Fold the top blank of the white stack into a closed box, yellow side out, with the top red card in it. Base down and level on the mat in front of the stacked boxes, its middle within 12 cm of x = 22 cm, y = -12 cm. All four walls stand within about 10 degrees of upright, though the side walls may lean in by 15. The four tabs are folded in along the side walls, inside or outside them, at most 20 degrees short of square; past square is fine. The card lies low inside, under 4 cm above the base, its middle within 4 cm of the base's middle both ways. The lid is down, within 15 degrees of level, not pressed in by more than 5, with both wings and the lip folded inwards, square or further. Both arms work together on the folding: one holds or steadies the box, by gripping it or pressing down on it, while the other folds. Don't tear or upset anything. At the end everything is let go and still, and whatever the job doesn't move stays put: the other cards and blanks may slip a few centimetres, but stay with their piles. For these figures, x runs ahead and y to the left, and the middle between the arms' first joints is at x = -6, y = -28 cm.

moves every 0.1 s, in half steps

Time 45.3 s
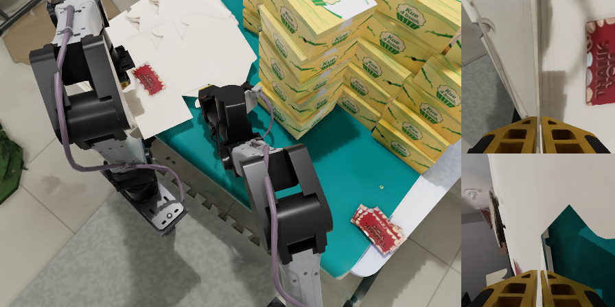C567 R485707377462543582521590462001 L438699375504600500589497546002

R504490484515500463499
R502486487521500453499
R498492485527496437499 L499500505
R493504481532492425499 L499500505
R487518475539486414499 L499500505
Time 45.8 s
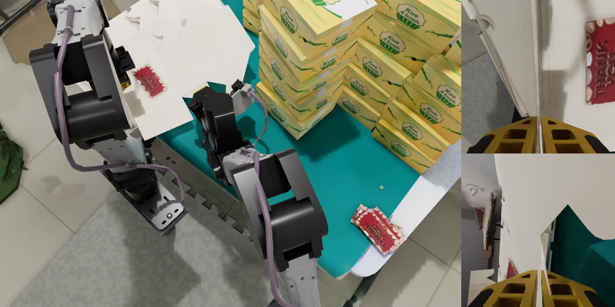C567 R484705376472539588543587475001 L438699375504600499589497545002

R482532471543480404499 L499500505
R478538471545476400499 L499500505
R474546472546474398499 L499500503
R468544470546472398499
R461544470545470400499
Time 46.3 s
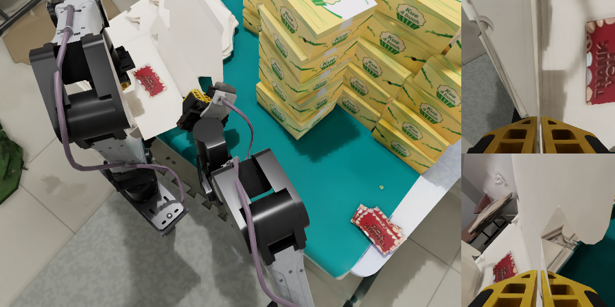C567 R479699373475511596584552516001 L438699375504600500589496545002

R464546471539472406499
R467546473535474414499
R479536485528480430499
R489528497524486443499
R495528499516490460499
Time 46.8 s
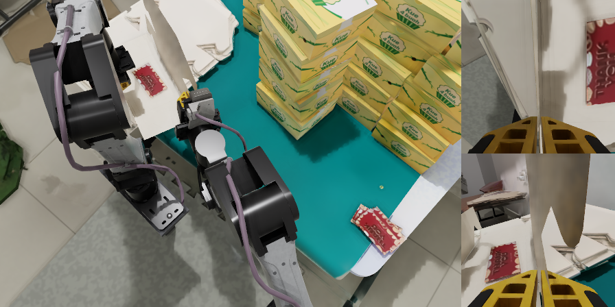C567 R474698371465498594593508535001 L438699375504600500589496545002

R495528499510492470499
R496526500503496482499
R496526500501496490499
R497516502
R499508503499500498499
